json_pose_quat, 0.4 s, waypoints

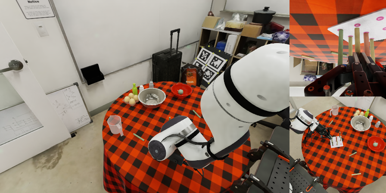R 537 58 76, 20 -77 -61, 97 26 0, 8. Camera 304 512 709, 59 -52 -62, -69 -73 -4
{"arm": {"position": [0.537, 0.058, 0.076], "rotation": [0.349, 0.545, 0.712, -0.270], "gripper": 0.008}}

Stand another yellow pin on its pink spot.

{"arm": {"position": [0.539, 0.059, 0.073], "rotation": [0.351, 0.545, 0.711, -0.271], "gripper": 0.040}}
